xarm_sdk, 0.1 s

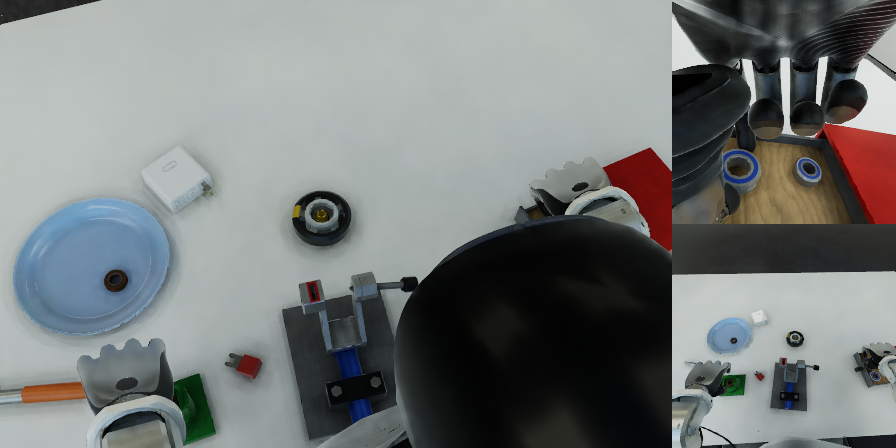R 285 -257 25, -2 -8 -100, -99 15 1, 27, tips -5 -71 136, -6 -111 134, 5 -76 88, 19 -80 85, 30 -85 75. L 191 203 79, 0 0 -100, 100 8 0, 38, tips -4 71 136, -5 123 135, 7 79 84, 22 81 85, 36 82 77. Camera -32 94 714, 48 -14 -86, -27 -96 0
right.set_servo_cartesian([284.6, -257.4, 25.1, 179.7, -4.6, -98.4])
right.set_gripper_position(269)
right.move_thumb(-5.4, -70.8, 135.7)
right.move_index(-6.3, -111.0, 133.7)
right.move_middle(5.1, -75.9, 87.6)
right.move_ring(19.2, -79.5, 85.5)
right.move_little(30.4, -85.1, 75.3)
left.set_servo_cartesian([191.3, 203.3, 79.4, -179.9, 0.1, 94.8])
left.set_gripper_position(379)
left.move_thumb(-4.2, 70.9, 136.2)
left.move_index(-5.3, 122.6, 134.8)
left.move_middle(6.7, 78.7, 84.4)
left.move_ring(21.6, 81.4, 84.7)
left.move_little(35.6, 81.8, 77.0)

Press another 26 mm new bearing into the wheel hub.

right.set_servo_cartesian([284.7, -258.8, 24.4, 180.0, -4.6, -98.6])
right.set_gripper_position(313)
right.move_thumb(-5.4, -70.9, 135.6)
right.move_index(-6.3, -110.9, 133.7)
right.move_little(30.4, -85.1, 75.2)
left.set_servo_cartesian([191.1, 203.4, 79.2, -179.9, 0.1, 94.9])
left.set_gripper_position(357)
left.move_ring(21.6, 81.3, 84.9)
